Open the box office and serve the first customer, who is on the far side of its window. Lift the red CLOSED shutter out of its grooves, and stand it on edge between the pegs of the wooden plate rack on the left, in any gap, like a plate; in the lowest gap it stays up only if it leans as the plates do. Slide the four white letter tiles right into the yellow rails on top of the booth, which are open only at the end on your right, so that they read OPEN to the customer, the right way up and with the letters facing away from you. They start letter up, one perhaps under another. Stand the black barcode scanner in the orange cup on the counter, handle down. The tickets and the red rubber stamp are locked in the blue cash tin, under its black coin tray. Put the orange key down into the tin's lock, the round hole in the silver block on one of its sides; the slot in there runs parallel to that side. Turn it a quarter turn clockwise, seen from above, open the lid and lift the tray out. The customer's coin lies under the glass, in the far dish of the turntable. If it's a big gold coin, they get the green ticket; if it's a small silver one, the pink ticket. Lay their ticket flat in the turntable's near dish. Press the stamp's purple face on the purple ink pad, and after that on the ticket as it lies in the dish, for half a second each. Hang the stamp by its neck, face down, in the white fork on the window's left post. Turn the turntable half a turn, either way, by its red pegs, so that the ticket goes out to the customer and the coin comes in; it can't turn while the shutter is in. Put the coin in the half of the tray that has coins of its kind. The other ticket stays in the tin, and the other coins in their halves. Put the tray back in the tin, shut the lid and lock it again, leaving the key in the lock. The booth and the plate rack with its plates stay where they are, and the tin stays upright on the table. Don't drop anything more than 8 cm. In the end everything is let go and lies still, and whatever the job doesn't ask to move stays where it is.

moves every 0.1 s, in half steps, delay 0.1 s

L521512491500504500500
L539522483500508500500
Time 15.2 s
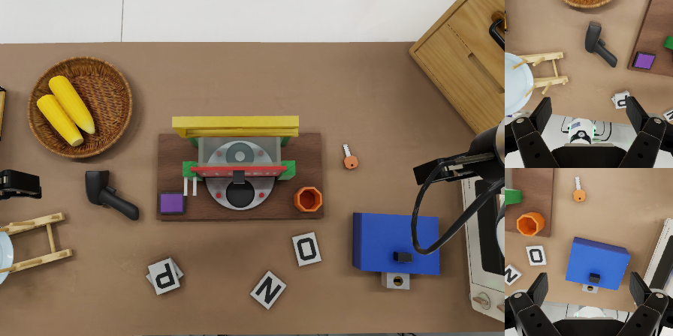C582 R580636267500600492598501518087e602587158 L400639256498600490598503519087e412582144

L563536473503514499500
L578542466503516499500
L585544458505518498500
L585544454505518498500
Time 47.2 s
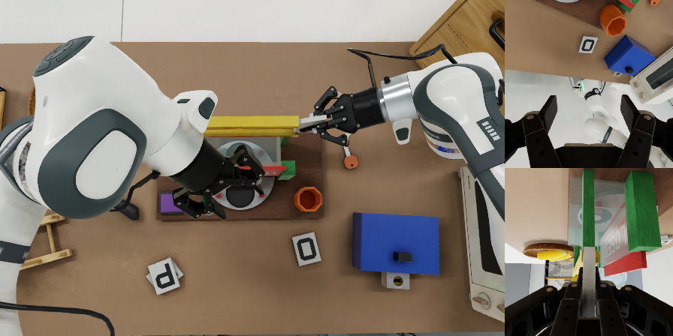C582 R527676298415550484518499402010e603610194 L498643254548578461582476552076e422593171

R503504502
R500504500500502500490
R494504499500504500490
R488502498500510500490
R482502495500516500490
R476500494502524501490
R473500492503532499490
R467498493503528499490
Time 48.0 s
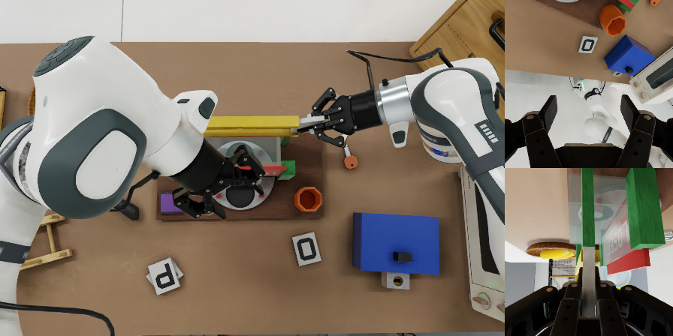C582 R525676298413548487513498401010e602609193 L498643254548578461582476552076e422593171

R460498494504522500490
R460496494503514502490
R466496495503510504490
R477496496503508504490
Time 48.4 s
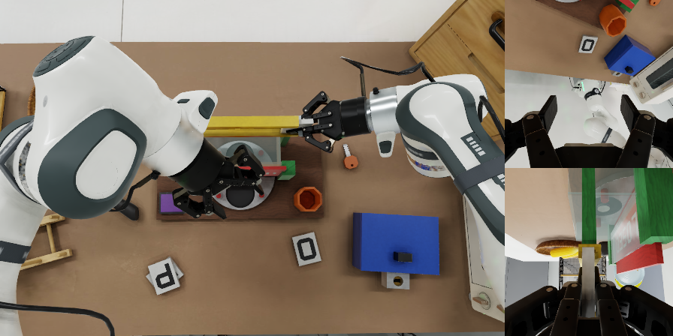C582 R519676297412548494506499400010e601605190 L498643254548578461582476552076e422593171

R488498498502506501490
R488498498502506501490
R486498497503506504490
R483496497503506504490
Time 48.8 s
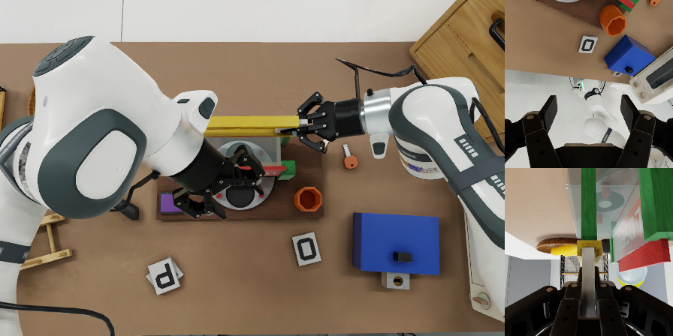C582 R516676297412546495504498400010e600605190 L498643254548578461582476552076e422593171

R481496497503504504490
R484498496
R490498497
R495498497
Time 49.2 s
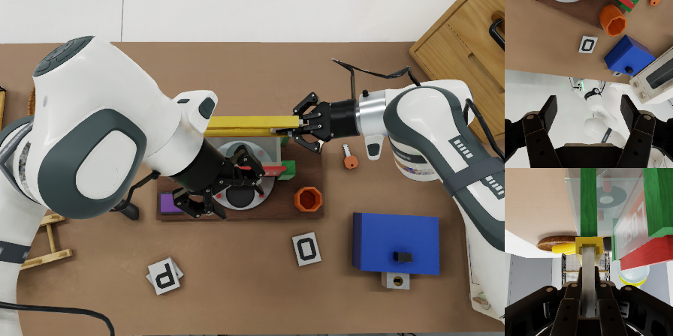C582 R513676297411545496503498400010e599605189 L498643254548578461582476552076e422593171

hold
hold
hold
hold
hold
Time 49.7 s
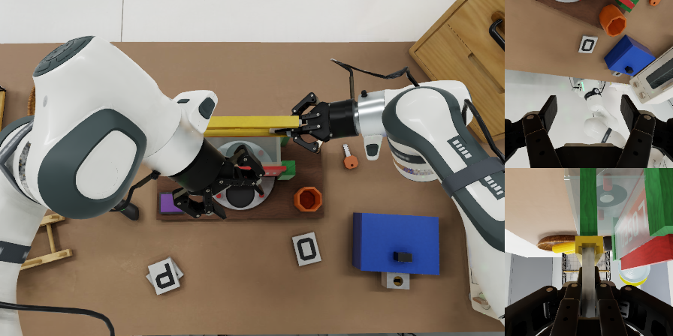C582 R513676297411545497503498400010e599605189 L498643254548578461582476552076e422593171

hold
R502500497
R502500497
R502500497503500499539 L481492494504498505500
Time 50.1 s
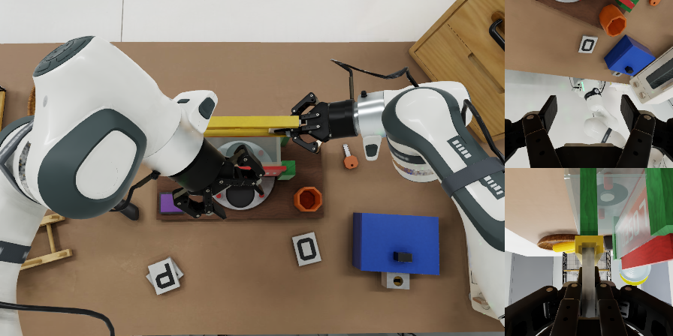C582 R513676297410544497503498400010e599605189 L498643254548578461582476552076e422593170

R502500497503500499539 L462484490508498511500
R502500497503500499539 L434474484514498517500
R503496495503500499528 L410468477519496524500
R505492496502500501516 L404470474518498526500
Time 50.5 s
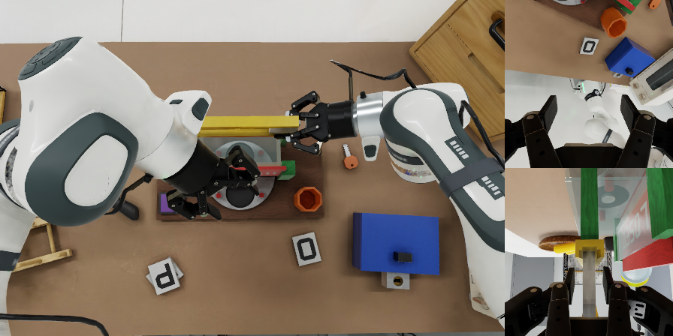C582 R512677298411545498502499400046e599605189 L493640254546581465582476552076e421591167

R505490496 L398470469518498529500
R505490496 L395472467517500530500
R506492494 L397476468516500529500
R505494496 L393474466516500529500
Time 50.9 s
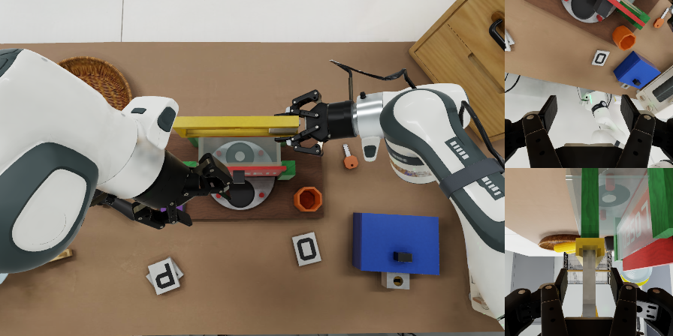C582 R512676297411545498502500400050e599605189 L481635251537589474583481552076e419586157

R505498496 L391472465516500529500
R505500498 L392472463514500528500
R504502500 L391470462516500529500
L391470462515500531500
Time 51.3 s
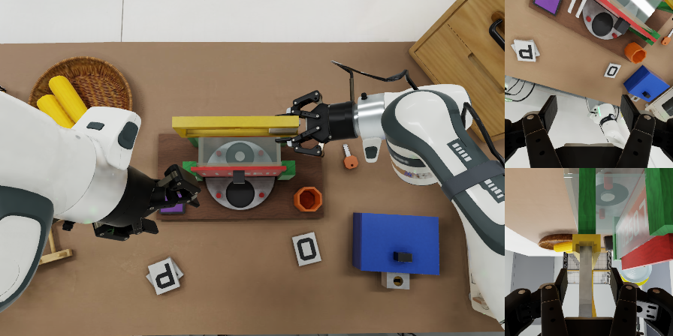C582 R513675297411545498502500400050e599604188 L468630249527595483584485553076e418583148

L395472462513500530500
R513500501 L395470462513500530500
R528500499 L392470463513500530500
R537500500 L394470464514500528500
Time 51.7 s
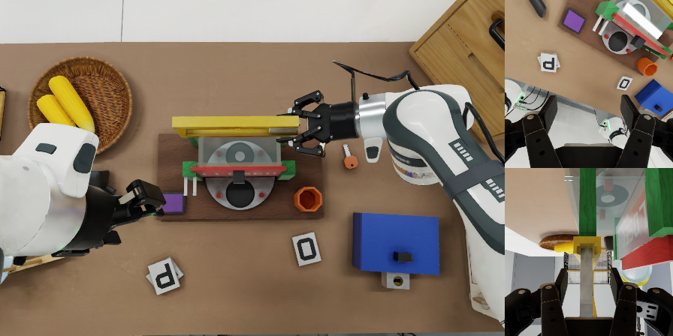C582 R514676297411545499501500400050e599604188 L457626246517598490584490553076e417582140

R554500498 L392468463513500530500
R562498496 L391466465515498531500
R551498494 L415476471511500525500
R561498493 L443486480506500517500
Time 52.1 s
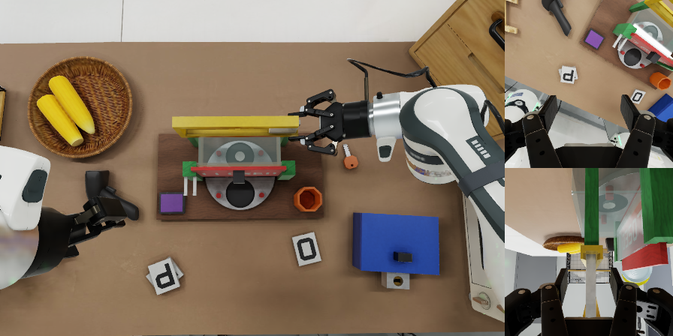C582 R521676298410544500500500400050e602604188 L444621242506600498584496554076e417581131

R573500492 L466496488503502511500
R565502490 L475502495500502509500
R573494483500492496500 L478502502500502509500
R577484476504486493500 L479500504500502509500
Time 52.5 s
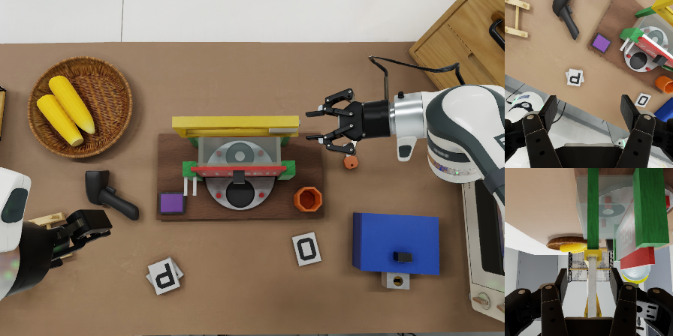C582 R532675299410543500500500400050e605603187 L440620239502600500584498554076e417581127

R566484475504486493500 L485498503501500507500
R530466466509480489500 L492498502
R492452457512476486500 L496498503
R465440448516472484500
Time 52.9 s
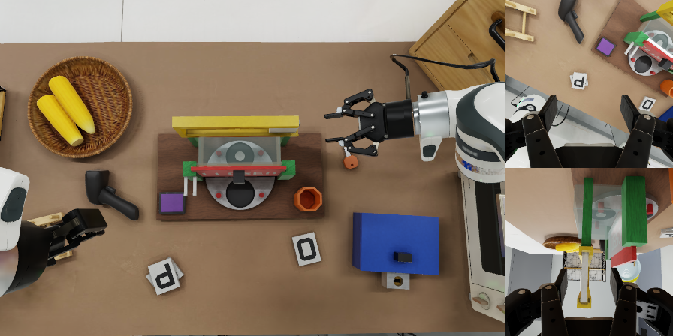C582 R539672296411545496506503400050e607601185 L438620240500600500584500553076e417581127

R449434447517470482500
R443434446517468482500
R445438447517468482500
R442448447517468482500
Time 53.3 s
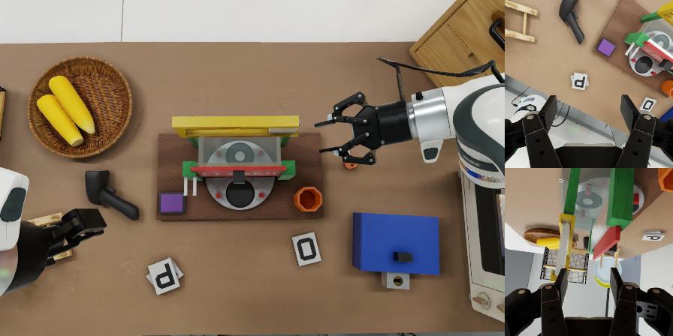C582 R531660287415551488521512403050e604597179 L438620240499600500584500554076e417581127

R441458446519468483500
R441464446519468483500
R438472443519468483505
R438476443520468481505
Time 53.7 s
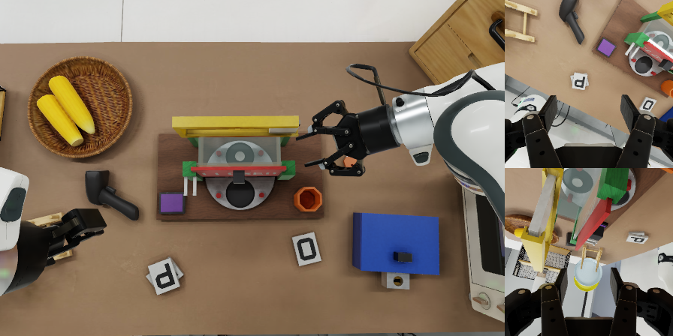C582 R521653278421558481536519409050e601594175 L438620240499600500584500554076e417581127

R438480443519468483500
R436484442519468483500
R436488442519468483500
R435490444519468483500
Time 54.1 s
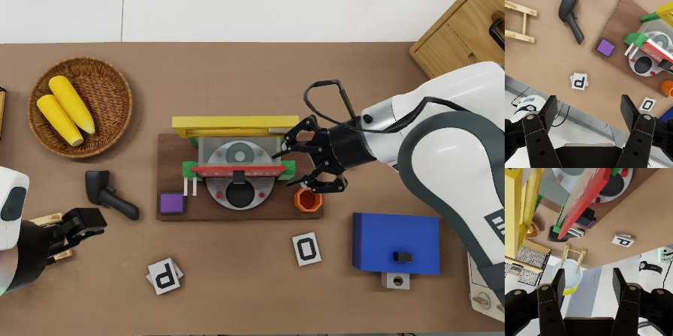C582 R511650268428565475550525417055e598593172 L438620240499600501585500553076e417581127

R434492443521468482507
R433494444521470482507
R433496444520470484507 L500500496
R452498467517480486500
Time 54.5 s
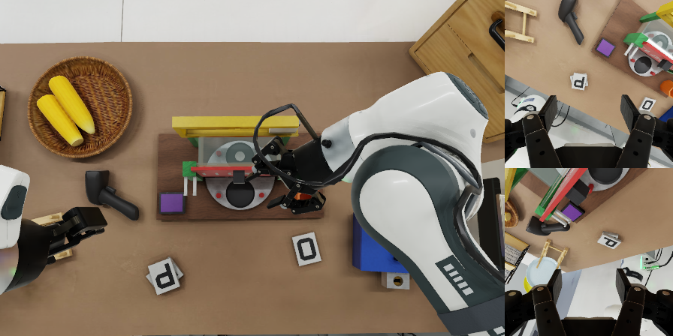C582 R500649257437572471564527429062e594592169 L438620240499600500585500553076e417581127

R452500471517480486500
R450502470518478487500
R438502463521476487500
R448500474517482489500
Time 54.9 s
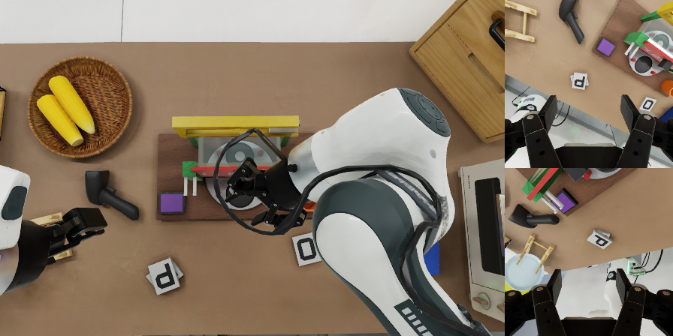C582 R492650250444577469573528438062e592591167 L438620240499600500585501553076e417581127

R444502473517480489507
R443504471520478488507
R436506467521476487507
R426512461524474486500
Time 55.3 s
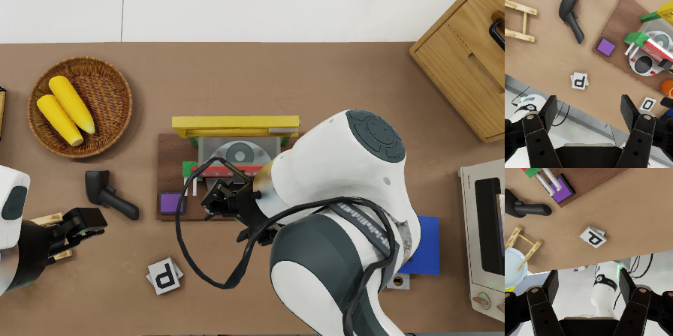C582 R486650243450581469580529447068e589591166 L438620240499600500584501554076e417581127

R421516461524472486500
R423520466523472488500
R422528471523472488505
R423534473523472488505
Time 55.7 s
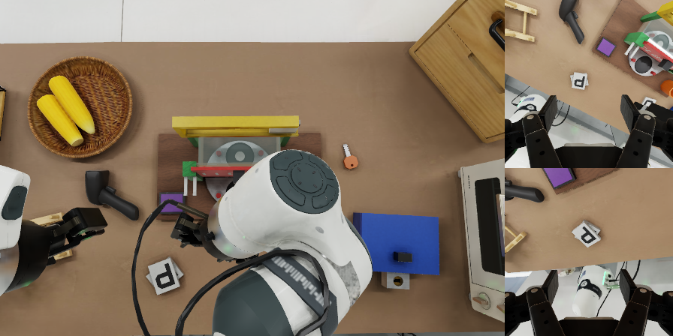C582 R476652233461587471589528463069e585592165 L438620240499600500584501554076e417581127

R428536478520474488505
R427544480522472489500
R427550480522472489500
R431550484521472491500
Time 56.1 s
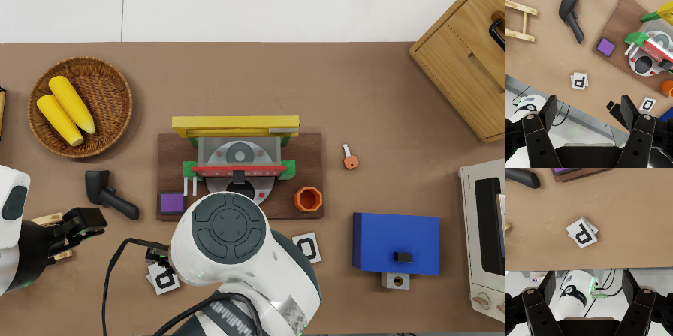C582 R467659224472593475595524481074e580594166 L438620240499600500584501554076e417581127

R433558485521472491500
R434564486521472491500
R437566490521472491500
R439574491521472491500
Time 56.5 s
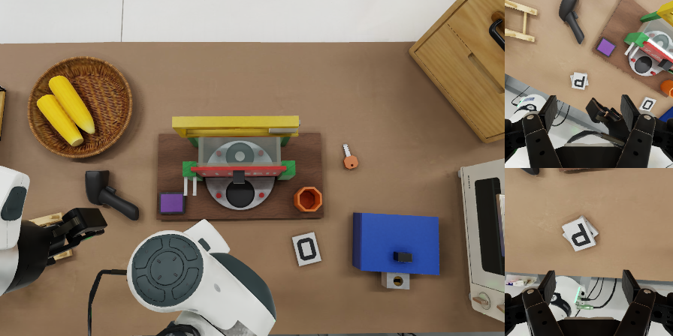C582 R460667219480596479598520495074e575596167 L438620240499600500584501554076e417581127

R440578492521472491500
R442582493521472491500
R453560502517480494500
R453560502517480494500
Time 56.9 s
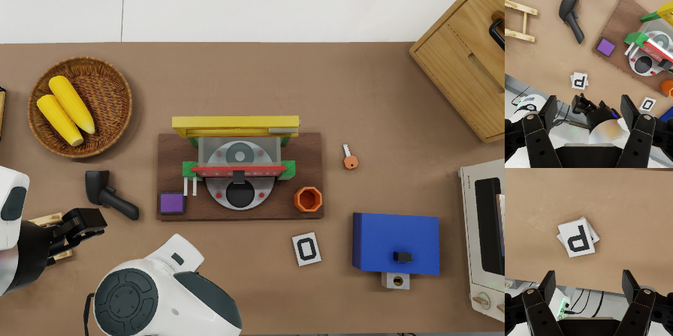C582 R454680213489598486599513511074e569600168 L438620240499600500584501554076e417581127

R455562503517478494500
R453564502517478494500
R453560502516480495500
R456554505514482496500
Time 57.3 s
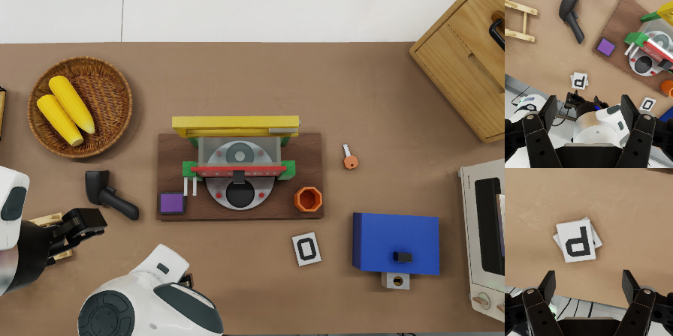C582 R451689210494599491597508522074e565603169 L438620240499600500584501554076e417581127

R460544510514484496500
R463536514513488498500
R465528517513490498500
R468524517510490499500
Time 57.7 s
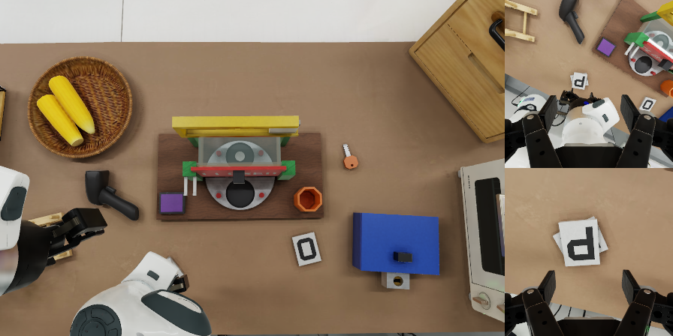C582 R448695208497600494596505528074e562605169 L438620240499600500584501554076e417581127

R470522517510492499500
R470520517509492500500
R470520517509492500500
R470520517509494500500
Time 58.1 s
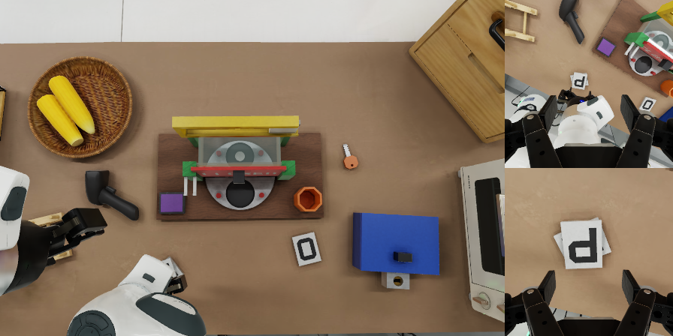C582 R447698207498600496595503532074e560607169 L438620240499600500584501554076e417581127

R471516518509496500500
R473510519509496500500
R475506520508498502500
R477504521506498501500
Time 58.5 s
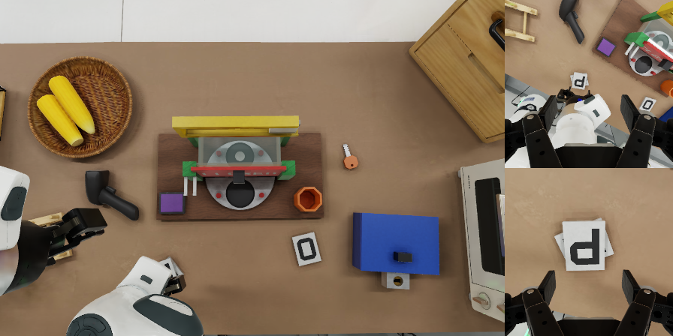C582 R447699207499600497594502533074e559608170 L438620240499600500584501554076e417581127

R478504522506498501500
R479504521506498501500
R481506517
R485504510
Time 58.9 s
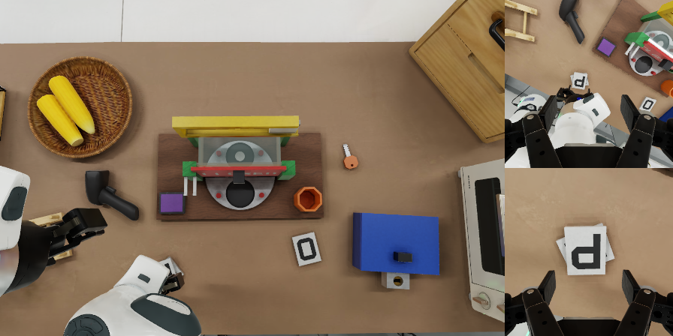C582 R445699209498600499594502534074e558608170 L438620240499600500584501554076e417581127

R490502506
R496500503
hold
R503498499
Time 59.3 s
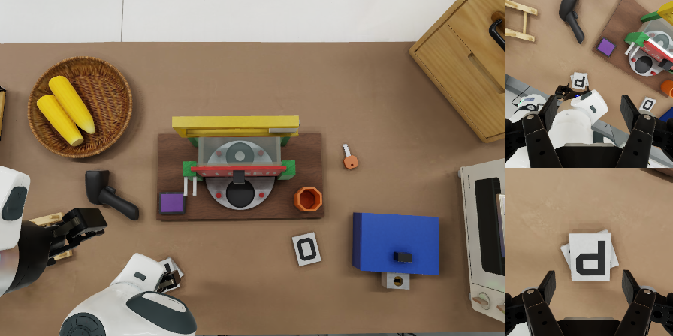C582 R443700210498600500594502534074e557610170 L438620240499600500584501554076e417581127

R505498498
R505498498
R505498498
R505498498
R505498498
R505498498
R505498498
R505498498
R505498498
R505498498
R505498498
R505498498
R505500498
R505500498
R504500497
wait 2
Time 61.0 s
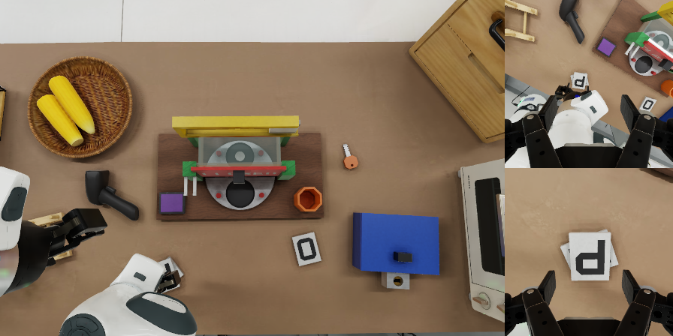C582 R444700209498600500594502534074e557610170 L438620240499600500584501554076e417581127

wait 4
R500522500
R498546499
R497562501
R489568503501498503500
